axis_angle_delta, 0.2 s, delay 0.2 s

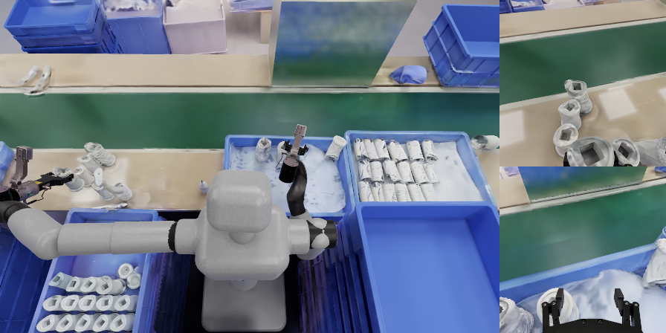R 466 -247 184, 80 -29 -53, -34 -94 1, 69. L 302 727 228, 70 -19 -69, -23 -97 3, 56. Camera -199 -11 1237, 47 -2 -88, -2 -100 1

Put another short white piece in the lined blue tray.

right position: 0.0 0.0 0.0; rotation: -0.66 -0.26 -0.71 0.1; gripper: 7.1
left position: 4.2 -7.2 6.9; rotation: -0.07 -0.26 -0.96 6.9; gripper: 1.5
